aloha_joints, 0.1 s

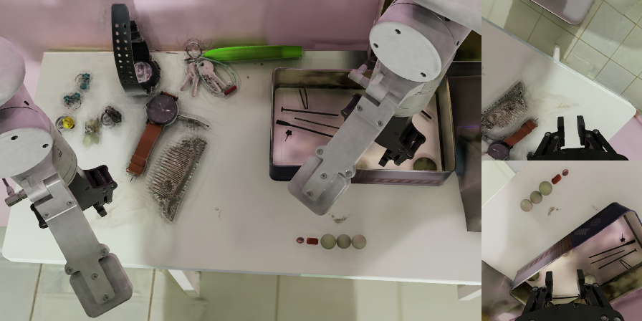R joints 128 32 -127 -98 30 -2 72, 407 -129 86, 1 1 -100, 60 80 1, 31. L joints -136 47 133 -116 -23 -5 -72, 330 197 73, 0 0 -100, -54 84 0, 17. Camera 138 -6 708, 37 4 -93, 2 -100 -4
[-2.366, 0.822, 2.329, -2.026, -0.406, -0.094, -1.249, 0.24, 2.231, 0.558, -2.224, -1.705, 0.526, -0.034, 1.257, 0.44]

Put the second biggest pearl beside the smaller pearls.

[-2.366, 0.822, 2.329, -2.026, -0.406, -0.094, -1.249, 0.24, 2.156, 0.477, -2.226, -1.494, 0.468, -0.367, 1.265, 0.45]
